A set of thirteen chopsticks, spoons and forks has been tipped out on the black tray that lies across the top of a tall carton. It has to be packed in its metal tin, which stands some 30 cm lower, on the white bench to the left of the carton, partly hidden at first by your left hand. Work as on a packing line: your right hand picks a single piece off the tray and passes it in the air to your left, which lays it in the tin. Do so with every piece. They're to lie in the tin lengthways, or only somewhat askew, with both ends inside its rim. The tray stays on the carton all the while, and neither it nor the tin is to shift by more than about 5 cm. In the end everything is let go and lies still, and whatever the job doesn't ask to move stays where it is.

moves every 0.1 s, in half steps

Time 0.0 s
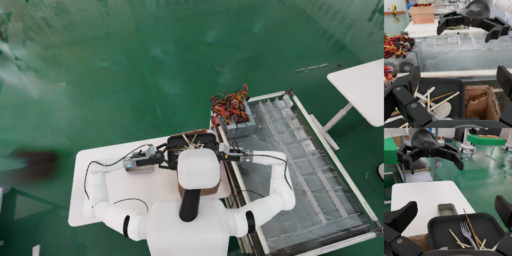C559 R503764369402513516514488598096e608764304 L482765366598509520520503402097e378767296

R495512518492506494460 L483506513486494499500
R488524535485512487460 L469514526470486500500
R485532547481514481460 L460518534466482500500
R485536551479512477478 L460518530466484500500
R485534553479512477490 L460520530466484500500
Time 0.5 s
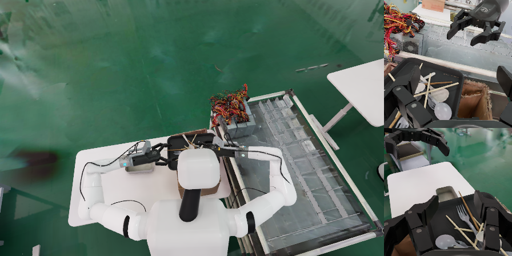C559 R500772379407530522524504597047e608758309 L474769373595515528531476408097e375763293

R483530551479512477500 L460516534468484502500
R482526545479510477500 L460516532466484502500e480460495
R482522543481510477500 L460516534466482502500e482460497
R484524539481512477500 L460516534466482502500
R486524537481514475500 L460518532468484502500
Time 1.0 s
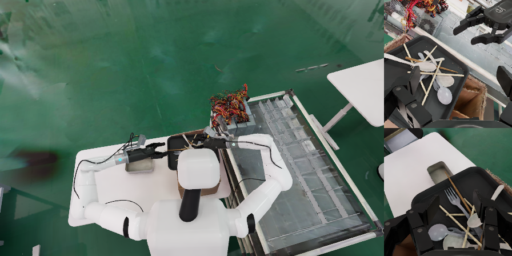C559 R497780390419553524539518590046e601747324 L464773381590526535544449426097e371754293

R486524535483516475500 L460518530468484502500
R484520533485516475500 L460518528468482502500
R484522531487516475500 L462516530468482502500
R484520533489518475500e451434545 L460518532468482504500
R486522531491522475500e450434539 L462516530468484504500
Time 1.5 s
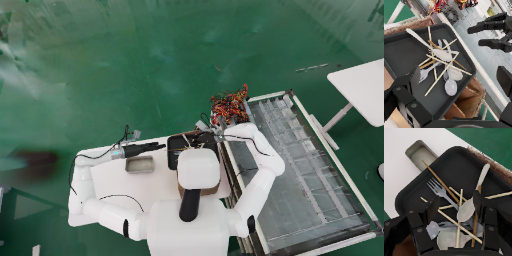C559 R495787399438573528559521578046e590733336 L454778389583539540555430454097e371748297

R486518535493524476500 L464516528468484502500
R482520535495522476500 L466518528468482502500
R482522533497524478500 L467518526468482502500
R487514519501512486500 L481510515482492503500e505468522
R489512517503510488500e465466512 L485508513486492501500e505468520
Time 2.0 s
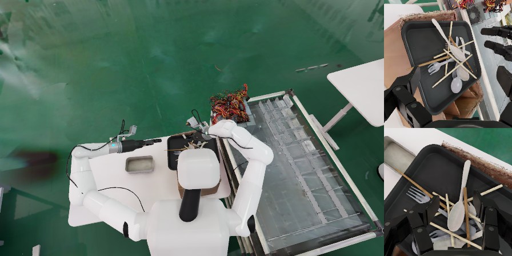C559 R492792407457583535576513563046e576723344 L446782394577551539561423480097e373740305

R495518524501518488500e459462512 L479508517482488501500
R489512525503514488500 L479508519482490501500
R489508515500508492500 L489506509488494501500
R493508512498506494500 L492506508490494501500
R495508512498508496500 L489506509490494501500
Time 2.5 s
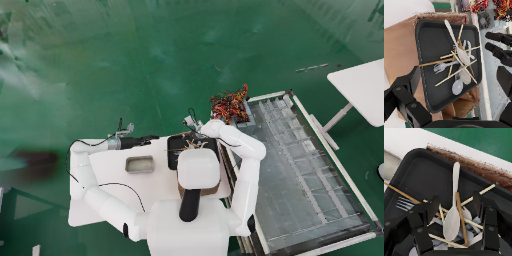C559 R491795411467586539584507554046e567717346 L442783398573556539562422496097e375736310

R495508512500508496500e476476503 L489506509490496499500e509474517
R495508512500506494500e474474501 L492506508490496499500e507472514
R493504512498506494500 L491502510490494499500
R489506509498506496500 L493502510490494501500
R494506504 L496504504494496502500
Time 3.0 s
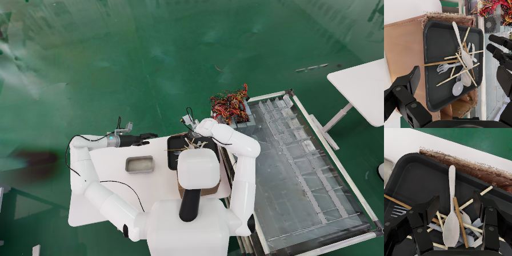C559 R490796414473587540587505549046e561714347 L439784400571559537562422505097e377731314

hold
hold
hold
hold
R501504488500484494477
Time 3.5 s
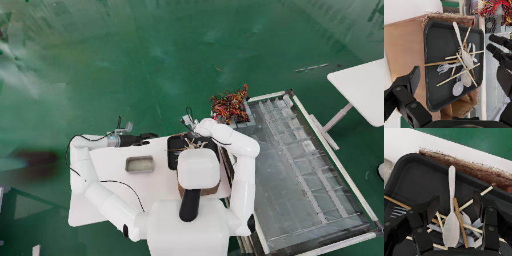C559 R490797414473588540586503551042e560714347 L439785400571560537562422506097e377731314

R499508478503470488477
R498510472503468490484
R498512470503466490500
R500512468503466488500
R498510468503466488500e508490496
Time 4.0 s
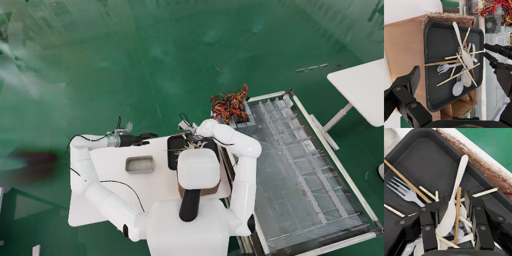C559 R490800407472590534565492575023e562714347 L439785400571560537562422506097e377730314

R498510470503464490500e508488496 Le500486500
R499508474503466490500 Le500484500
R500508472503468490500 L498496502
R498508470503466488500
R498510470503464488500
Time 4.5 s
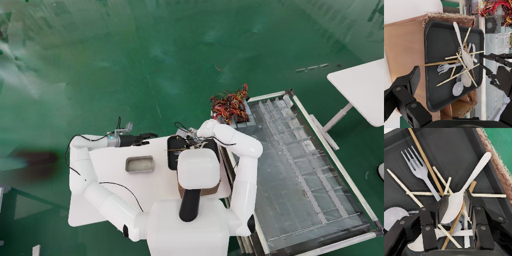C559 R490802400472592528536483592023e563713347 L439785400571560537562422506097e377729313

R496510470503466490500
R496510470503466490500
R496510468503464488500e496486498
R496510468503466488500e494484498
R495508474505466490500 Le500486500
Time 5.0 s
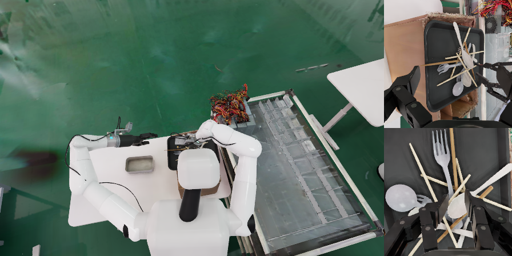C559 R490805394474594522502478597023e562711347 L439785400571560537562422506097e377729313

R496512472505464490500 Le500484500
R498516468503466488500 L498496504
R496518468503466488500 L498498502
R496518470503464488500e482488501
R497530476501472490500e486494501
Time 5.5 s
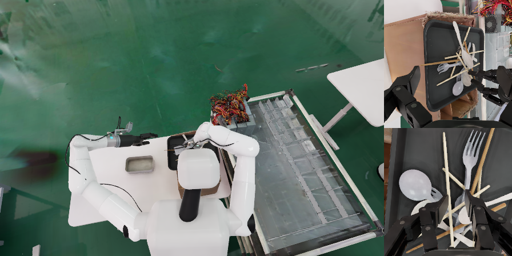C559 R489809387478596518469476592023e559711347 L439785400571560537562422506097e377727313

R493534488502482494500
R492544494502490498500
R494548498
R494542502
R494536504 Le502488502
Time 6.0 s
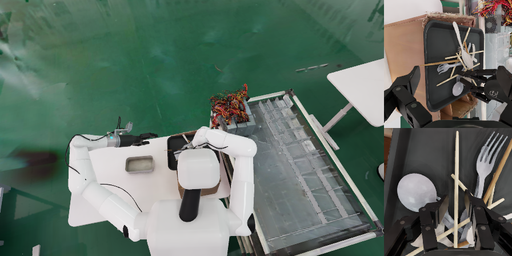C559 R488819387479596517463476590023e558716348 L439785400571560537562422506097e376727313

R492526502 Le502486502
R492520502
R494512502
R496508500
R498504500498500500478
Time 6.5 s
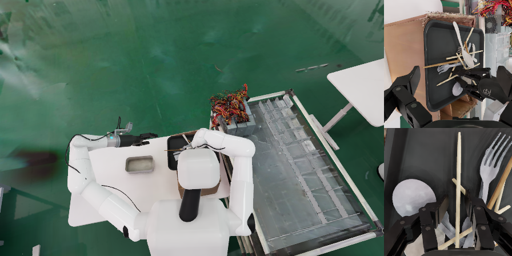C559 R487823387478596517463476590018e557718349 L439785400571560537562422506097e376725312

R498502500498500500478
R498502496498500500488
R498500494
R498500494
R498502494
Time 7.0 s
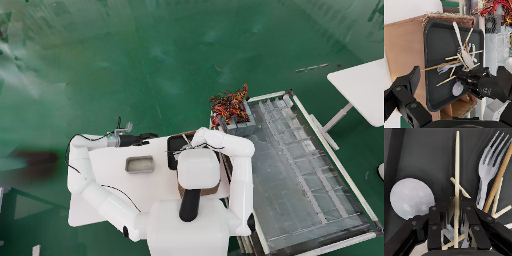C559 R487823388479596517463476590003e557718349 L439785400571560537562422506097e376725312

R500486494
R502472492
R502450496
R504438494
R502430498500506504498
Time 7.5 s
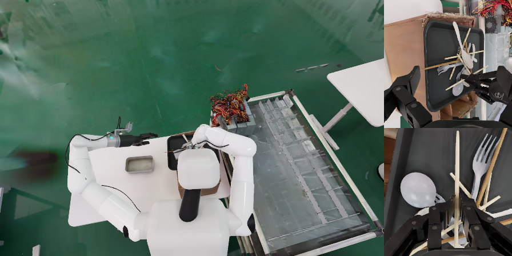C559 R488813386479596516463476590003e557713348 L439785400571560537562422506097e376725312

R500432502498512506498
R496452508491522510498 Le502488502
R489470509487530515498 Le502488502
R485480511485532517498
R483482513485532517498e506494496
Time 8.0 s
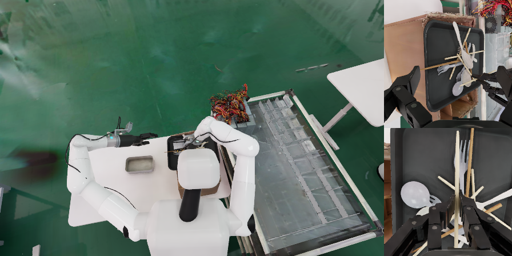C559 R486803388472595513487482598003e559709346 L439785400571560537562422506097e376724312

R483486513485532515498e504494498
R483484515487532515498
R481486515487532517498
R481488515485532517498
R483488517485532517498
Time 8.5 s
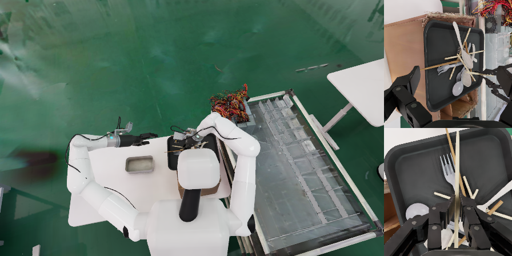C559 R483800392462592511518495598003e560709346 L439785400571560537562422506097e376724312

R479488515485532517498
R479488515485532517498
R481488517485532517498
R481488517485532517498 Le504490504
R481490517485532517498 Le504488504
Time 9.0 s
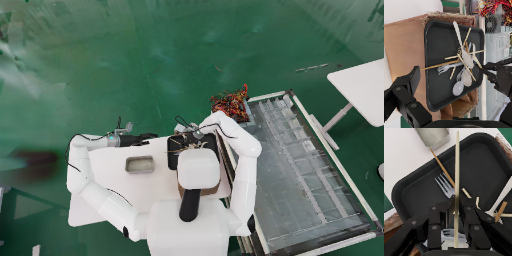C559 R478798396453587512546513588003e562712347 L439785400571560537562422506097e376723312

R481490517485530517498
R481490517485530517498
R481490519483532517498 L516500497498502500460
R479490517483530517498 L531500492496504498460
R479490519483530517498 L547500487492506498460
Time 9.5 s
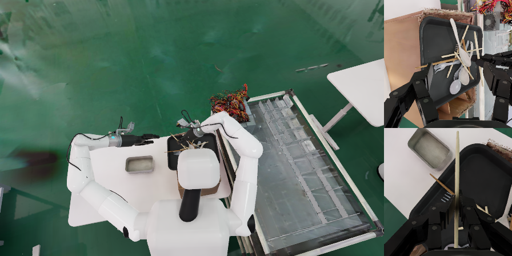C559 R473796400444582514565533569003e565715347 L443784399572560535562421507061e377722313

R481490517483532517498 L555502485490504497463
R483490517485530515498 L563502483492506498475
R485492513487524513498 L555502485492506498487
R487494511491518510498 L543500488494504498500
R489496509491516510498 L535500490494504498500
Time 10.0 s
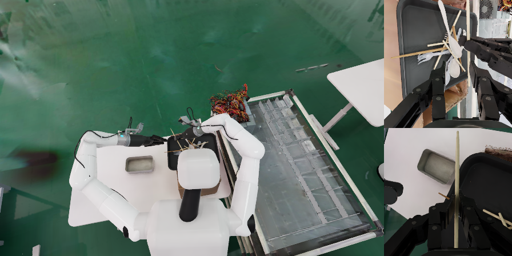C559 R469794404439577518574548548003e567716346 L456785395575560528560421510031e379721315

R489496509489516509498 L529500492
R491498510492516508498 L527502491496502498500
R492496508494514508498 L520502493
R496498504496506504498 L512502497
R498498506496508504498 L510502497496502500500
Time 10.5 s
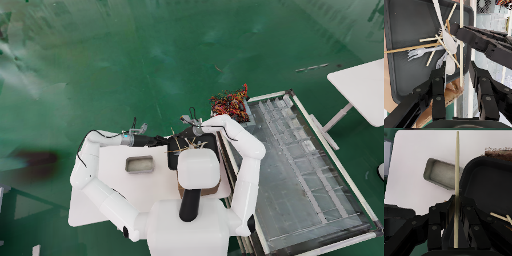C559 R468793406437575520576555536003e568717346 L461784394576560525559420511031e379721316

R492498504494512506498 L510502497e508492508
R492496508494514508498 L516502493
R493496512494514508498 L514500495498502498500
R496498508494510506498 L510500499
L506502496
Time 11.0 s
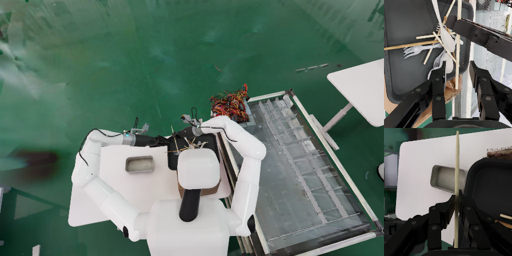C559 R466792407435573522576560525003e569718346 L463785393577560523559420511031e381721318

L504500498
hold
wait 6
L518514505
L536526510
L540530508
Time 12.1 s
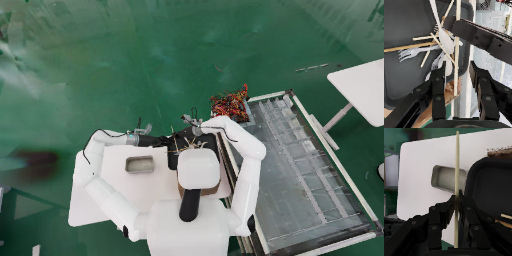C559 R466792407435573522576561524003e569718346 L468788394577559523558420512031e381722319

L534526510
L524522507
L518516503
L508510500500500502470
L502506500500500502470
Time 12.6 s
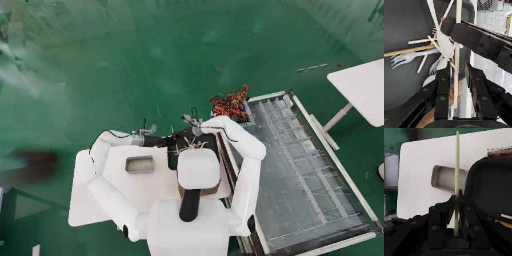C559 R466792407435573522576561524003e569718346 L473792396577560523559420512011e383723321

L498502500500500500482
hold
hold
hold
R500500500500500500516
R500500500500500500516
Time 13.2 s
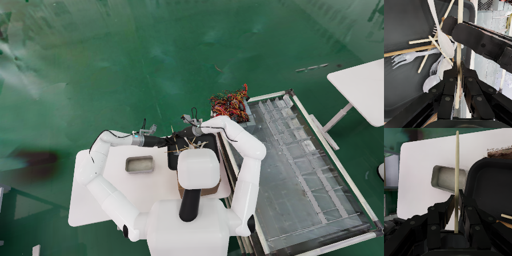C559 R466792407435572522576561524010e569718346 L473792396577559523558420512004e383724321

R514492497502500498513 L488502501
R528482496 L476504501
R538494506509496486500 L458508500504506506498
R541514514515492477500 L442510499507510514498
R547532523518494473500 L420520504509510521498
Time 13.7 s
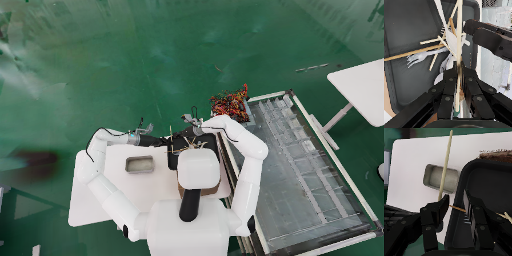C559 R472792408441577525580552530020e569714345 L464792396575563522563423505004e384723322

R543534520513496475500 L416518505513512523497
R512514507511494485500 L446510497509512517497
R510514507511494487508 L444510499511510519498
R516518509511494485508 L434514498513512523498
R511512511509494486506 L440510501511510521498
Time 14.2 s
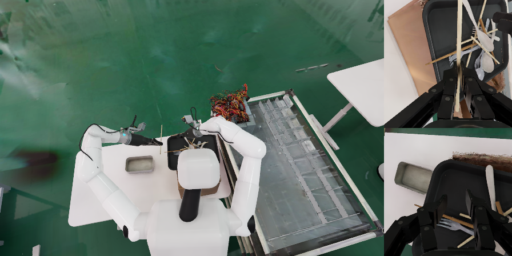C559 R478798411452582530585536538026e567711345 L447795396565573522576436489004e386719323

R510510509509494486500 L440512501511510521498
R513514511511494485500 L434514498513514523498
R510512507509494488500 L442514501511510519498
R508510506509496490500 L444518499509512521498
R511512511509496488500 L436522501511516525498
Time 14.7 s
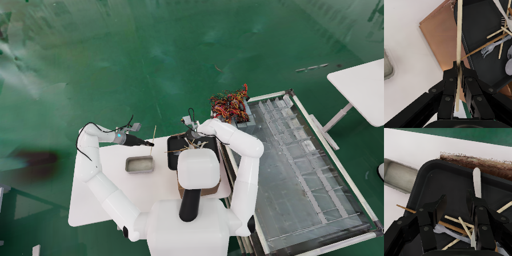C559 R481802413460585535587524543027e564709345 L432799396553581523584452474004e386715322

R508510506507494488500 L446518501509510519498
R508508506507496490500 L448522499507512518498
R512510509509496488500e492504504 L436530501509516525498
R508508506507496490500e492508504 L448524499507512520498
R504510502504496492500 L452526501507514518498
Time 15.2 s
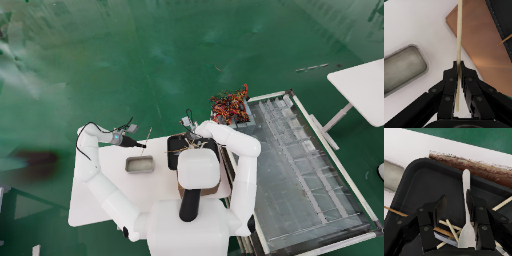C559 R483804415466586538587514546027e561709346 L419805397542588524586470460004e386714322

R506512504507496490500 L440536501507518522498
R506510502504496492500 L450536499505514518498
R502506502504496494500 L456538500505516518498
R506506506504498494500 L448548499505520520498e506500506
R504504504504496494500 L452544497503516518498e506500506
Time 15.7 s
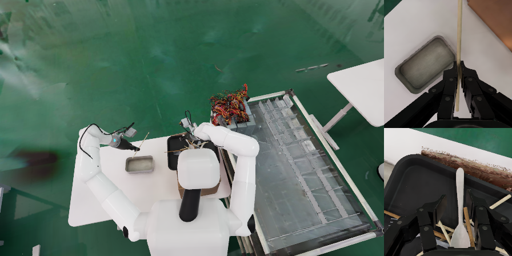C559 R485807416470586540587508548027e560709346 L406815396530593523582487445004e386715322

R502502504504496494500 L460542502503514516498
R504504504504498494500 L460552502503520518498
R502502504504498494500 L458554498501518518498
R502500502504498496500e498510504 L466554500501518518498
R500500502502498496500e500512504 L468562500501522518498
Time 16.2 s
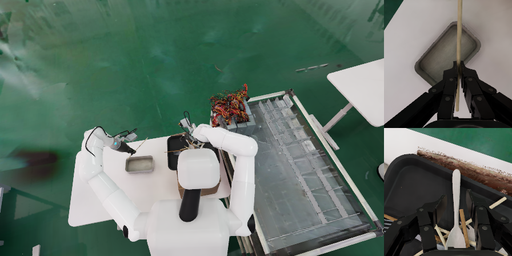C559 R486808417473586543587503550027e558709347 L396828397519596521573501431004e387719324

R504506500 L470562496501520516498
L470562498501518516498
L472566498501522516498
L474568497501522516498
L480568499501520516498
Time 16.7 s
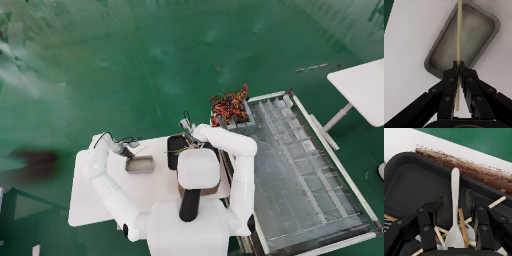C559 R486808417474587542587502550027e558710347 L390844397509597520558511419004e387726326

L482570499503520516498
L484572499503522516498
L484570497503522516498
L484570499505520518498
Re504512502 L490562499505518514498
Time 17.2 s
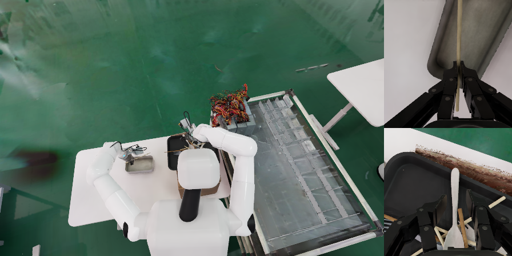C559 R486808417474587543586502550027e558711347 L386862397499597523540521411004e387733326

Re504512502 L492540500503512510498
L490532499504510508498
L492532502504512508498
L492532496502510508498
L494524498502508508498
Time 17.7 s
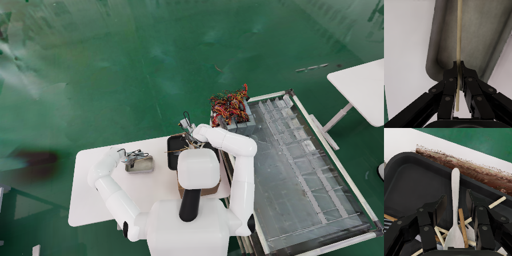C559 R486808417474587542586502550027e558712347 L384870397494596526531527409004e387737325

L500520502504506506498
L498518500502506504498e496516494
L498516498502506504498e496518494
L494514498502504504498
L496516500502506504498
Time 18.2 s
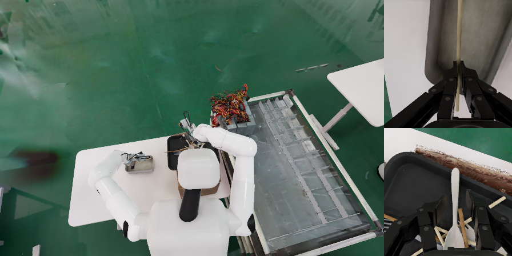C559 R486808417474587542586502550027e558712347 L383874397492596529526530408004e387740325

L496514500
L500508498
Re504510502
Re504510502
hold
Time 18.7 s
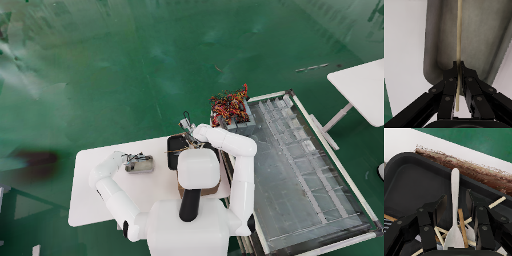C559 R486808417474587542586502550027e558714348 L383876397492595529525530408004e387741325

hold
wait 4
R498522502 L504520502
R496544506 L508542504498500500498
R494552504 L508554498
R492548506 L506552500496500498498
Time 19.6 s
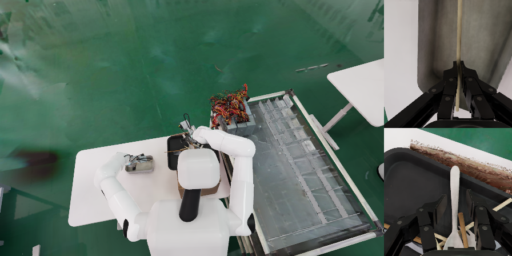C559 R486816418474587543587502550027e558718349 L384883398492596528523529407004e391747326

R491538510 L502548498
R489532509 L506542496
R489522509 L504536496
R490518505e494524504 L502530500
R494510504e498520502 L502522500
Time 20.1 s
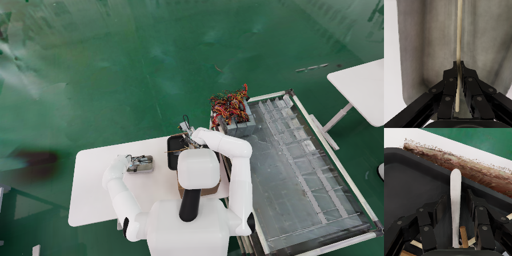C559 R485822421474587543587502550027e556724350 L384892398492596527524528407004e396757327

R496506500 L502518498
R498502500502498500473 L502510498500498500515
R496500500502498500473 L502504498500498500515
R498502498500500500484 L500500500500502500512
R498502500500500500490
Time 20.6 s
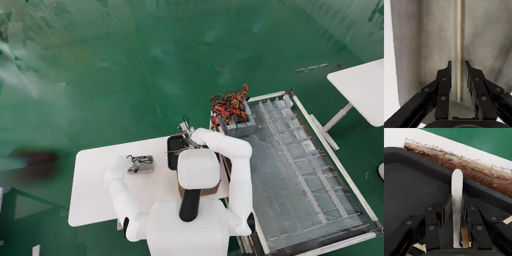C559 R484823421473586543586501550011e556725350 L384894398492596527524528407017e398758327

R498502500500500500490
R498502500500500500490 L498502496
L498502496
R500492496 L498476498
R500482494 L500452498
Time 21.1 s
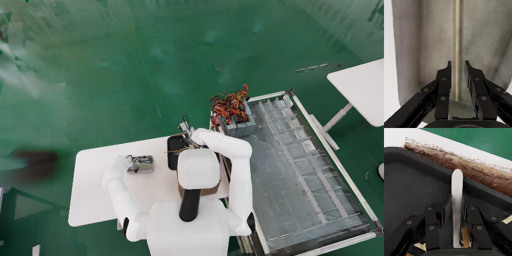C559 R484822420474586543586501550011e556724350 L385891397493596527525528407017e396756327

R502470492 L498432504498492494500
R502464492 L502430498493486486500
R502472494 L504444498495486486500
R502464492 L514436499497480480500
R505454488498500504490 L520422495495474476500
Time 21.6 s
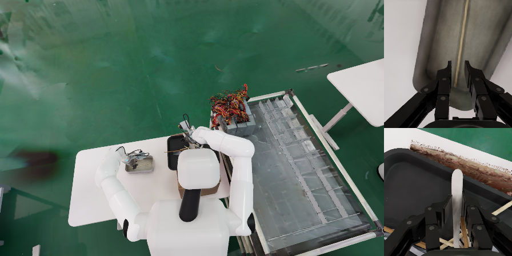C559 R485815418473586543586502551011e558720349 L388875397502597522540520410017e391745327

R498456492495502512490 L520414505497472476516
R498470494491504518490 L524426499497476478516
R498480494491504516490 L518446497497480482511
R496480496491504518490 L520444499499480482500
R490480491489502521490 L526438497499478480500
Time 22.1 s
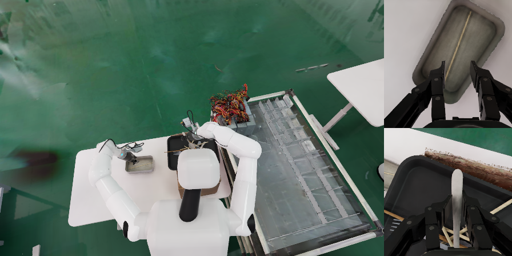C559 R484808416462585537586517549011e565719347 L393858397516596522560508420033e387737325

R494482496491504518490 L520446499499482484500
R492482496491506518490 L524448497497482482500
R484480491489504521490 L532440498497478478500
R490484495491504518490 L522452501499482484500
R490484493491504518490 L524454497499484482500
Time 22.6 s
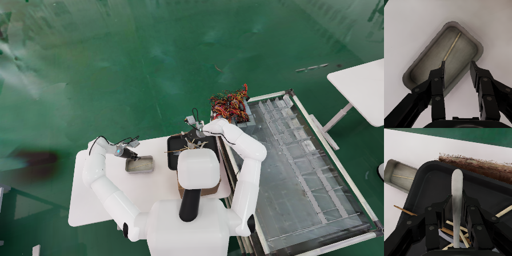C559 R482804414450581532583534544011e571723346 L400844396527593524573496432033e384732322

R482480491489502521490 L534444496497478476500
R490486495491504516490 L524456501499482482500
R490486493489504517490 L526458499497484482500
R481480489487504523490 L538448496495480476500
R490488495491504516490 L526460501499486482500
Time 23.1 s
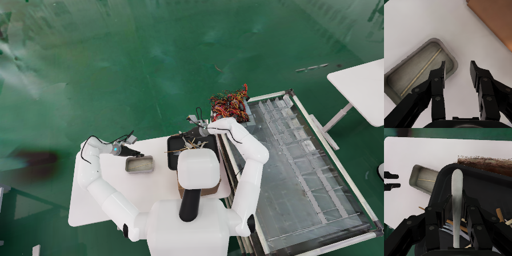C559 R478800413438574526577551538011e574728345 L408832396540588527581480445033e381730319

R488488491491502516490 L526462497497486482500
R481480489489504523490 L538452494493478474500
R480480491485506525490 L548442499494476470500
R480482491485504525490 L546446497494478470500
R477480489486504527490 L548446497492480468500e491514487
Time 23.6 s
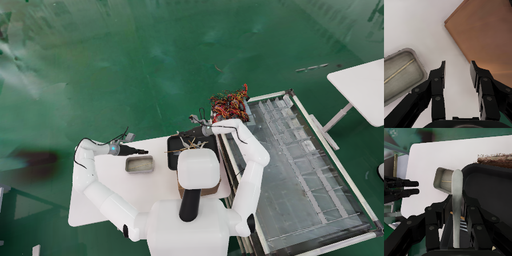C559 R473795410425563521566569530011e576734344 L419820395555578531582457463033e378730315

R477482487484504527490 L548450497490480467500e493518488
R478482493485506525490 L548456495490482467500
R476480491485506525490 L550454495490484465500
R475480489487504525490 L550454495488484465500
R478482493486504527490 L550454495488484467500
